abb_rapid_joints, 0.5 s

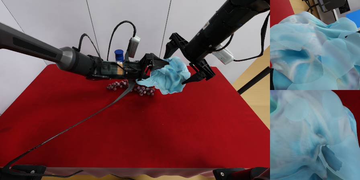R joints 20 82 -67 11 60 70, 293 -156 232, 22 31 -92, -75 -55 -36, 94. L joints -36 114 -62 60 -51 -105, 311 -107 208, 17 -97 -19, -31 -24 92, 92. Camera -1 -16 455, 67 -1 -74, 0 -100 1
T_ROB_R: MoveAbsJ [20.0,81.6,-66.9,11.2,59.7,70.0], vmax, fine, tool0;
T_ROB_R: g_MoveTo 93.7;
T_ROB_L: MoveAbsJ [-36.2,114.3,-62.2,59.6,-50.6,-105.1], vmax, fine, tool0;
T_ROB_L: g_MoveTo 92.4;

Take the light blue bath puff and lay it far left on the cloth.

T_ROB_R: g_MoveTo 99.8;
T_ROB_L: MoveAbsJ [-36.0,114.2,-62.1,60.0,-50.3,-105.1], vmax, fine, tool0;
T_ROB_L: g_MoveTo 87.5;
